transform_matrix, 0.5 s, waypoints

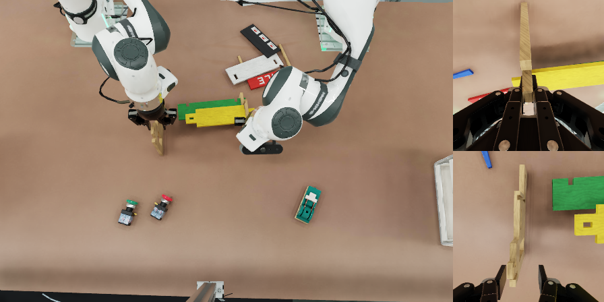R 502 -187 169, 1 -8 -100, -6 100 -8, 44. L 458 109 120, -44 -14 -89, 6 -99 13, 11. Camera 891 38 1033, -34 -1 -94, -1 100 0
right matrix: -0.998 -0.060 0.006 0.502 -0.060 0.995 -0.077 -0.187 -0.001 -0.077 -0.997 0.169; gripper: 0.044
left matrix: 0.895 0.063 -0.441 0.458 -0.002 -0.989 -0.145 0.109 -0.446 0.131 -0.886 0.120; gripper: 0.011

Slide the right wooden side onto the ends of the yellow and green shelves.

right matrix: -0.999 -0.040 -0.006 0.484 -0.040 0.999 -0.004 -0.206 0.006 -0.003 -1.000 0.134
left matrix: 0.903 0.050 -0.427 0.458 -0.019 -0.988 -0.155 0.117 -0.430 0.148 -0.891 0.120; gripper: 0.000
